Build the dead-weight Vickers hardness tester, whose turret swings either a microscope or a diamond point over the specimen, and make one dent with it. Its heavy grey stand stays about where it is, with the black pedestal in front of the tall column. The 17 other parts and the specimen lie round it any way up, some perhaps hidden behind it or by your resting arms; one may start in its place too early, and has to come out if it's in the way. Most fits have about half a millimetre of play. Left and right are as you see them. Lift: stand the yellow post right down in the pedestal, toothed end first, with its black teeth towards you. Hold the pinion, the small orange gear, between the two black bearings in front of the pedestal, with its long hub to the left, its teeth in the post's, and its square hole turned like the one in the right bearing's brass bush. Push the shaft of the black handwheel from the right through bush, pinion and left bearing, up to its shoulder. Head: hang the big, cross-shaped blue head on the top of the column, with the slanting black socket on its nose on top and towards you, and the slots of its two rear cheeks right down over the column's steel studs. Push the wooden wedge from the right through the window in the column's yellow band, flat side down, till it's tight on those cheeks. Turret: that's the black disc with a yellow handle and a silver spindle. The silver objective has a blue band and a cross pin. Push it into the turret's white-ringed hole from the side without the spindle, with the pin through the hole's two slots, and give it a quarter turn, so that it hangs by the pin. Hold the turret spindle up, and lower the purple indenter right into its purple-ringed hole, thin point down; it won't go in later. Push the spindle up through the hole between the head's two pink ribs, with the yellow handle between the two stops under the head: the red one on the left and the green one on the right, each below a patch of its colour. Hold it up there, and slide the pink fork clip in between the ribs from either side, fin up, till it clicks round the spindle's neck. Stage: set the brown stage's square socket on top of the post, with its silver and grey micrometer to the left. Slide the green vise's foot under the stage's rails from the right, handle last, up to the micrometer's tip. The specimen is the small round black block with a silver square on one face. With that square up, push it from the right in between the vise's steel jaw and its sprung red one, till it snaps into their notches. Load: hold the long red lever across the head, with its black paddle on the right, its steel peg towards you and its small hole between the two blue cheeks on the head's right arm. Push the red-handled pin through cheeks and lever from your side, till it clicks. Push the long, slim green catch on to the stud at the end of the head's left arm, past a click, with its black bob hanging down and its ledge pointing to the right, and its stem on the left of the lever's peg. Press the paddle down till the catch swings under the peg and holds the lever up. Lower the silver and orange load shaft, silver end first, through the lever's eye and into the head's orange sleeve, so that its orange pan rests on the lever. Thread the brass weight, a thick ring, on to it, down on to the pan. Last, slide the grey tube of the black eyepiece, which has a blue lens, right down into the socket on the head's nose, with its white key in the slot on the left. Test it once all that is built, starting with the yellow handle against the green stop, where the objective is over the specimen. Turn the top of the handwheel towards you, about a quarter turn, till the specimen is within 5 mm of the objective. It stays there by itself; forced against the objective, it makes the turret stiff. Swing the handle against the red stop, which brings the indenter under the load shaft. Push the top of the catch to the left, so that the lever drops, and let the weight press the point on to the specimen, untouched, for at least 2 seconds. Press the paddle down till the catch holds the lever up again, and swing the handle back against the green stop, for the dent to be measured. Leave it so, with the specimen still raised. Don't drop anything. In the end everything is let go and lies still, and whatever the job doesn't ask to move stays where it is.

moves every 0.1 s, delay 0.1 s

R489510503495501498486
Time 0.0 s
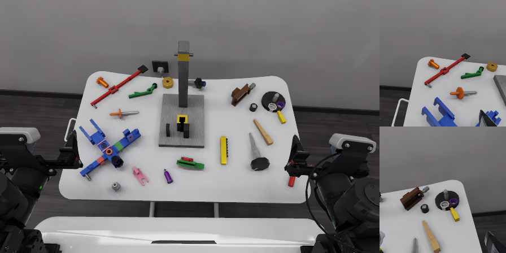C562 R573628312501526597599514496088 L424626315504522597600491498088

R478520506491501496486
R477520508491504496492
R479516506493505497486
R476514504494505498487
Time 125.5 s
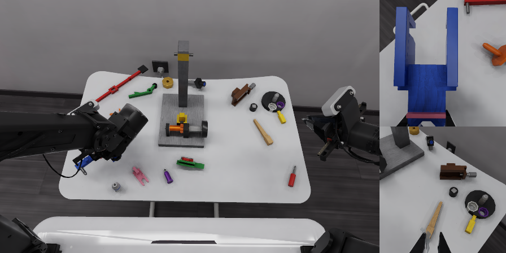C562 R573630327445555563571490570009 L443652328460579546576501565028

L541457514490518499490
L538458510490518499490
L538459509490518499490
L538459509491517499490
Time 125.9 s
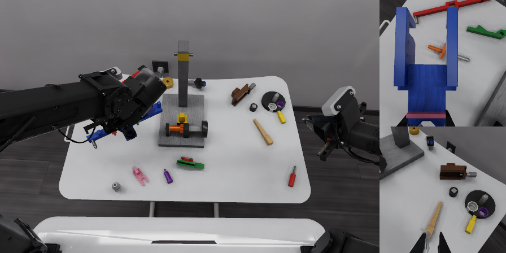C562 R573630327445555563571490570009 L458634335471583548588503548028

L539458509492517498490
L539458509493517498490
L541459510494518498490
L542461511496518498490
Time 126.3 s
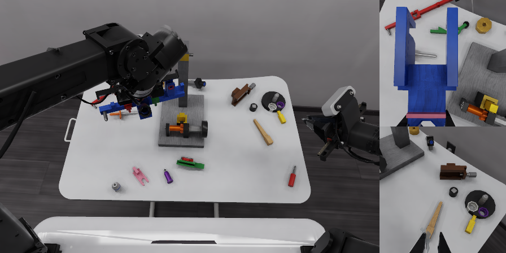C562 R573630327445555563571490570009 L473616342482586548595503530028

L544462511496519497490
L539471510497517497490
L532482506498514498490
L525490504498511499490
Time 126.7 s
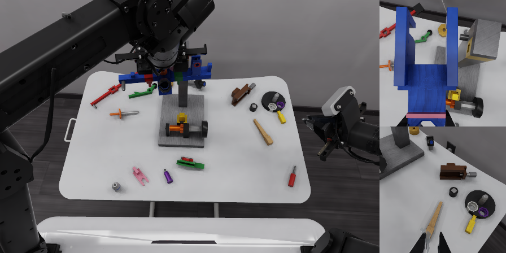C562 R573630327445555563571490570009 L487604347493586550599501512028

L521492504498510498490
L515495501498507498490
L513500501499506498490
L514503502499505498490
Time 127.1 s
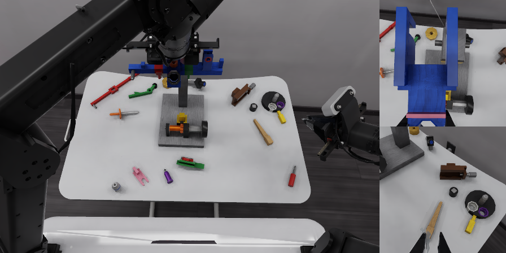C562 R573630327445555563571490570009 L491602349496587550600502505028

L515504503500505497490
L514503502500505497490
L511504501500504497490
L509505500499503497490
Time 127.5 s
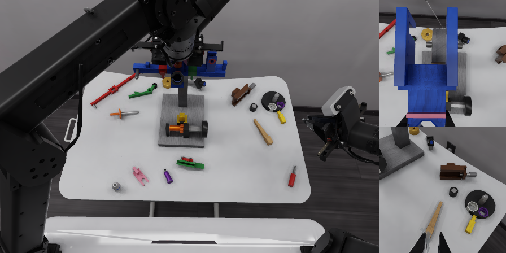C562 R573630327445555563571490570009 L494604350497586550600502502028

L507507500499502497490
L507505500500502497490
L507501499500502496490
L506496499500502496490
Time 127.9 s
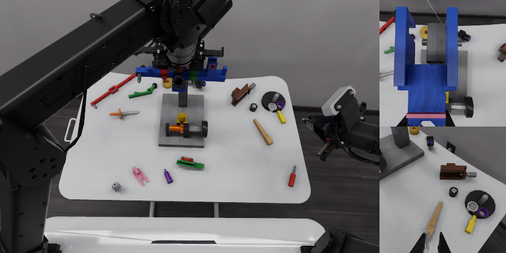C562 R573630327445555563571490570009 L494607350497587550600503501028

L506496499500502496490
L506496499500502496490
L506496499500502496490
L506496499500502496490
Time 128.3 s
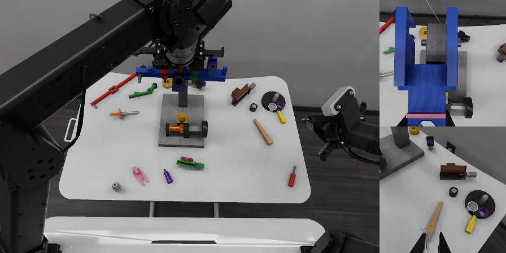C562 R573630327445555563571490570009 L495607350498587550600502500028

L504497499
L503499499
L501499500
hold
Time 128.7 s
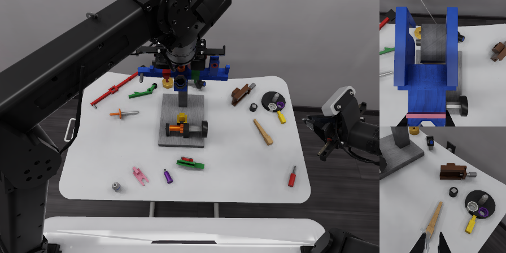C562 R573630327445555563571490570009 L496607350501587550600500499028

hold
L501500500
L501501500
L501502501
L500504501
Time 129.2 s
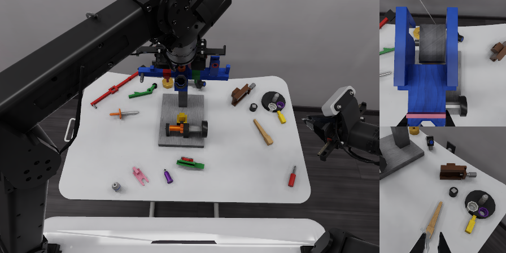C562 R573630327445555563571490570009 L496607350501587550600499499028

L500506501
L500507500
L500506501
L500505501
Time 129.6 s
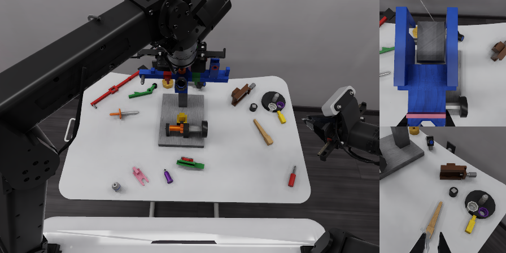C562 R573630327445555563571490570009 L496609350501587550600500499028

L500505501
L500506502
L500506502499500501490
L500506501497500501490
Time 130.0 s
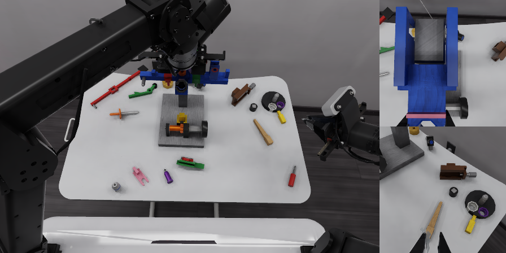C562 R573630327445555563571490570009 L496610350501587550600499499028

L499510500
L499515499
L500517499
L500513501
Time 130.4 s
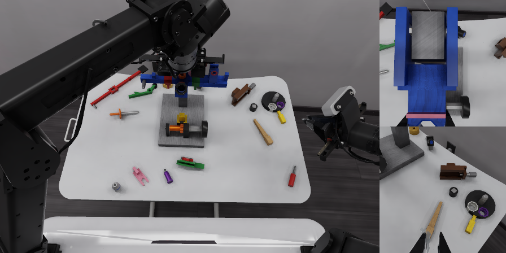C562 R573630327445555563571490570009 L496615350500588547600501499028

L499511501
L499511501
L499511500499500500490
L499511499
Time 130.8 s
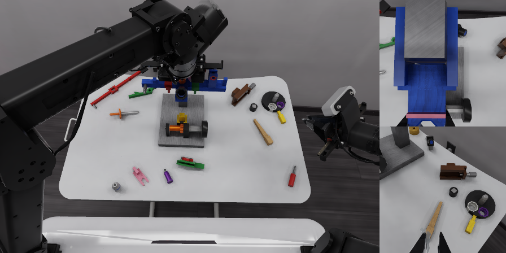C562 R573630327445555563571490570009 L496618350501588548600500499028

L499510498
L499510498
L499510497
L499510497
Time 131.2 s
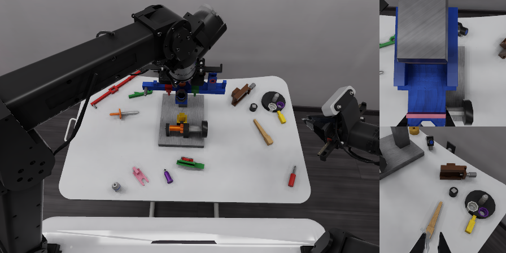C562 R573630327445555563571490570009 L496621350501588548600500499028

L499507497
L499506497
L499506497497500501490
L499506497497500501490
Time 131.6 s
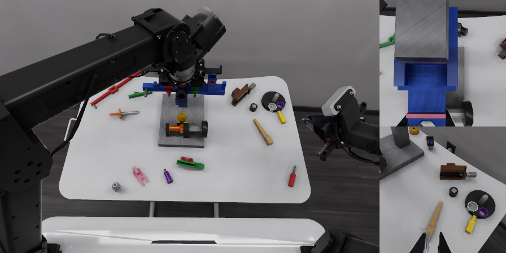C562 R573630327445555563571490570009 L496621350501588548600500499028

L499506497497500501490
L499505497
L499505497
L499505497
L498505498
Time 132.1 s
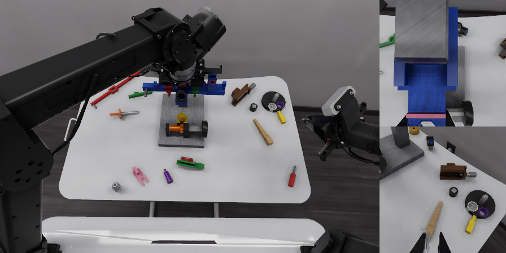C562 R573630327445555563571490570009 L496621350501588548600500499028

L499504498
L499504498
L499503498
L499503498
L499502498
L499502499
L499502499
L499502499
L499502499
L500502499
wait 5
R495514502496503498500 L500501499500500501514
R490529503492506497500 L499501499500500501510
R489539503489509495500 L499501499500500501508
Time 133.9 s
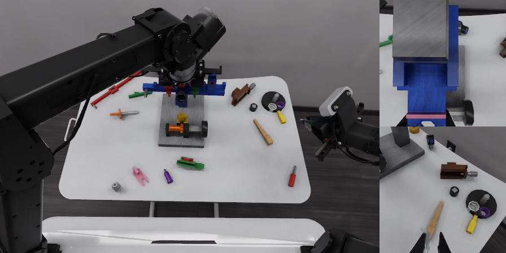C562 R571633327446556562571491570009 L495622350500588547600500499033

R496525503493508496500 L502498500
R497524505492510496511 L502494498
R495531507489512495511 L502489495
R496528505490511496507 L502489495
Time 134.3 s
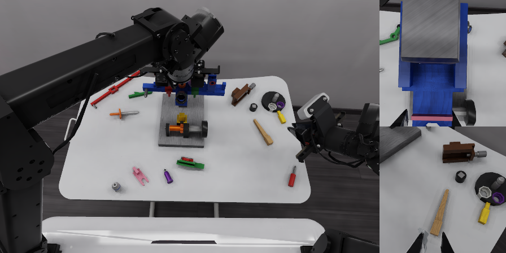C562 R567645328455568559577496563019 L495622350500589546600500500037

R500525505489513496509 L501482491
R500526505487514495508 L501475488
R500530503485516493508 L501469485
R503528503486516492500 L501467486
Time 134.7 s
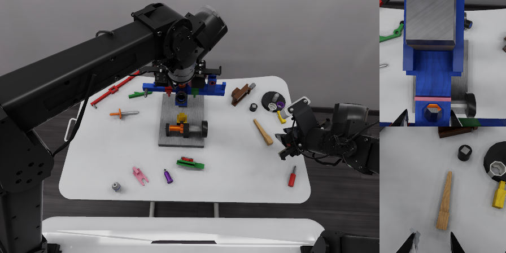C562 R565654328465577553584501554028 L495619346498590544600502499037

R505518503491512495500 L501473495504500498500
R505513503494509496500 L495476505507498497500
R503512503496506497500 L489478507507498497500
R503513503496505496500 L487479508507498497500
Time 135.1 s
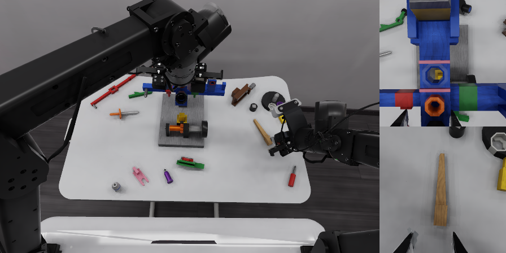C562 R565661329476586546590502543031 L493615340498592540600504497037

R503511503497505497500 L490480508507498497500
R503508504498504497500 L493481509508498497500
R503507503498504497500 L494482509508499497500
R503507503499503497500 L494482510508499497500
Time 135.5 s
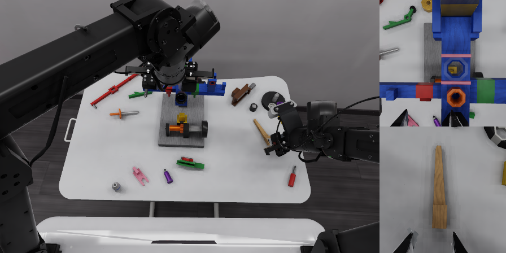C562 R565665329480588543592502540031 L489614339497592540600504498037

R503507502499503497500 L495481511508499497500
R503507502499504497500 L496481510508499497500
R503505502499503498500 L498482510508499497500
R503503502499502498500 L500484511508499497500
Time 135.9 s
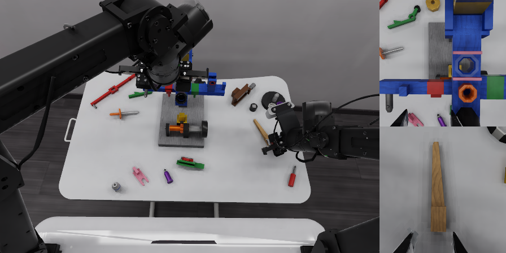C562 R565667330482589542592501538031 L487613339497592540600504498037

R503501502 L501485512508499497500
R503501500 L502484512508499496500
R503502498 L502483512508498496500
R503502498 L503483512508498496500
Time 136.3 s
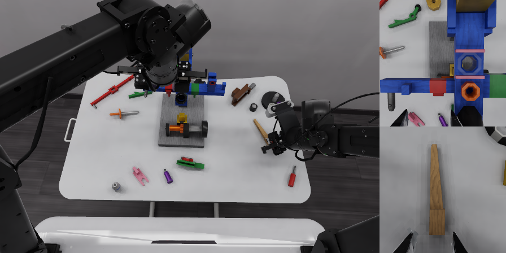C562 R565667330482589542593501537031 L486612339498591541600503498037

R502502499 L501487510507499498500
R501501499 L500492507504499499500
L499496504
L499499502
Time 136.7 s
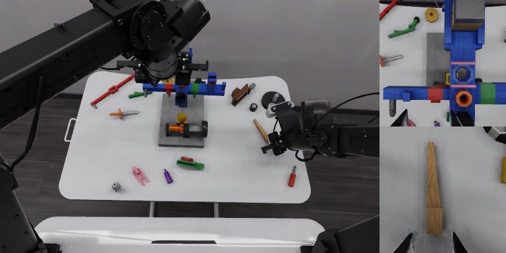C562 R566667330484589542593500537031 L487609341500589545600501499037

L500500501
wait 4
R499507504 L485504499
R498514507 L471507498
R497516510 L465506499
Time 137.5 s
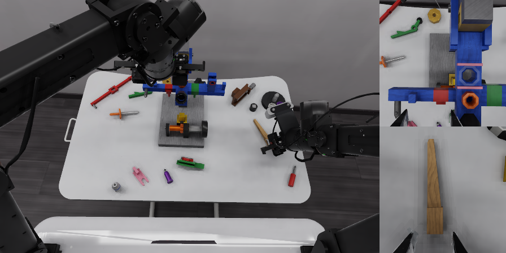C562 R565669330484590541593500537031 L483610341498589545600502500037

R498510511 L468506498
R498507510 L469510496
R498507509 L469510496500501499500
R499504507 L470510496
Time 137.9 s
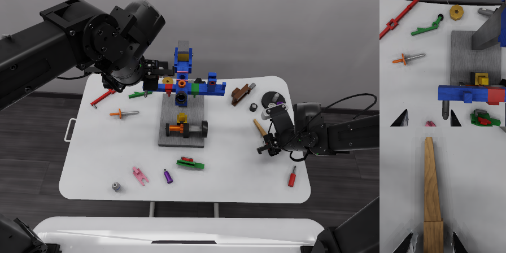C562 R564674333484590541593500537031 L467614340498589545600502501037

R500502505 L469511495
R500500504 L470511495
R500500503 L470511494500501497500
R500500503 L470512493
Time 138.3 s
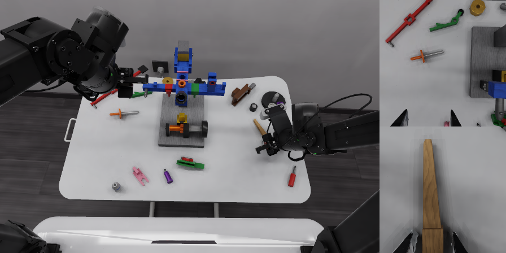C562 R564675333484590541593500537031 L454618338498589545600502502037

R500499503 L471512493
R500499502501500500469 L472512493501502498500
R500500501501500500469 L470512492
R500500501501500500482 L471511493
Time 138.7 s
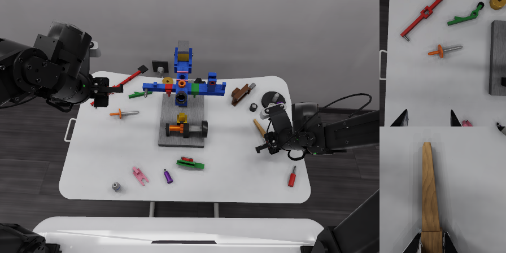C562 R564675334484589542593500537015 L441623334498589546600501503037

R500500500500500500485 L472512493501502499500
R500500499500500500485 L471513492502503499500
R500501499500500500485 L472512491502503499500
R500494499 L474510492502503499500
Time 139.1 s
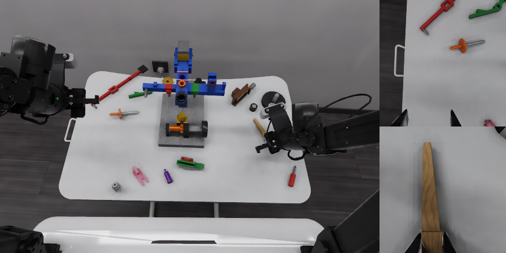C562 R564675334484589542593500537016 L429627331498589546600501503037

R500487500 L478509493501503498500
R500485500 L481509493
R500488499 L486507495
R500491498 L491505496
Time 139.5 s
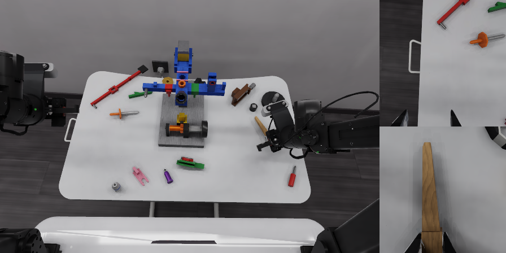C562 R564671334484589543593499537016 L419630328498588547600501503037

R500490499 L498503499
R500489499 L502501500
R500490500 L504501501
R500491499 L503501501
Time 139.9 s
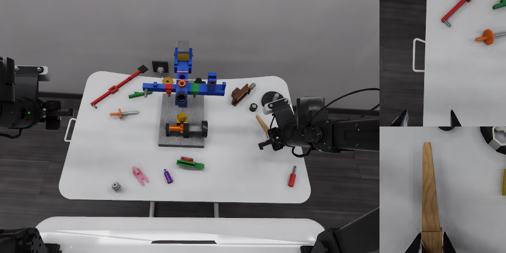C562 R564668334484589543593499537016 L417631327499588547600501502037

R500491499 L503501500
R500491500 L504501500
R500492500 L503500500
R500494500
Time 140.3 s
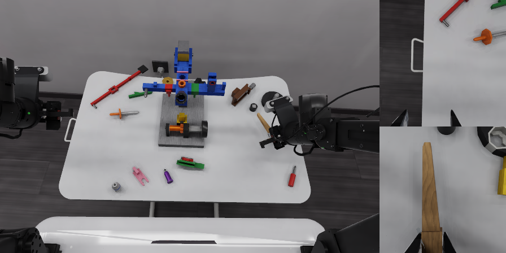C562 R564665333484589543593500537016 L418631327500588547600500501037

R500497500
hold
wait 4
R487492496504496501490 L507496493499503498500
R474486491508492501490 L514491486497507495500
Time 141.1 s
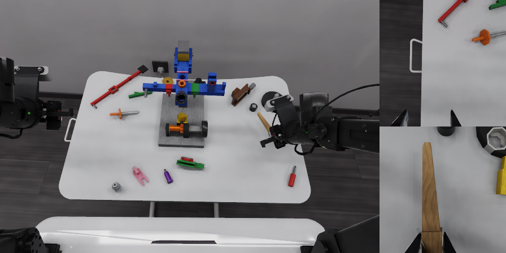C562 R563663333483589543593499538016 L418631327501588548600499500037

R467482489510490502490 L519489481495510493500
R467483489511490502490 L521486480495511492495
R467484488511490502490 L523484480496511491495
R470486489510490502490 L523485481497511491500
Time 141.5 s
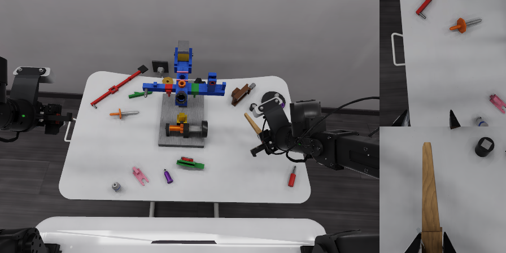C562 R552658328476583550587496549016 L425626322514589544599490489034

R471485489511490502490 L525484482498511491500
R469485489512489502490 L527481482498512491500
R472487491511491502490 L525482485499511492500
R472487492512491502490 L525484485499511492495
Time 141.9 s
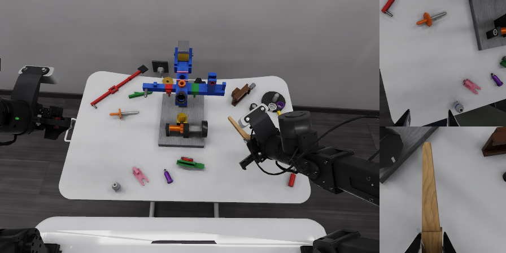C562 R539652323465574557578490562016 L435618315531587540594478474033

R469485491513490503490 L527484484500512491495
R473487493511491503490 L524486487500511492500
R472485495512492503490 L523489488500511492500
R469484495513491502490 L524491488499512492500
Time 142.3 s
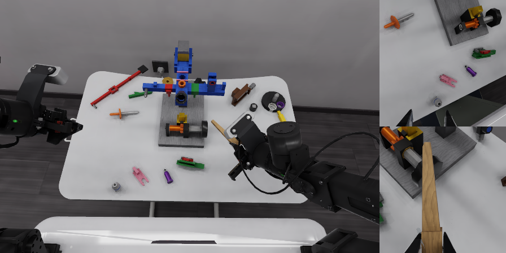C562 R529648319456566561571484569016 L443614311544583535588470462029

R471485496512491502490 L522492489499511492500
R471484497512492503490 L522496490499512492500
R468484496513491503490 L523501490498512492500
R469484496513491503490 L522503491498512492500
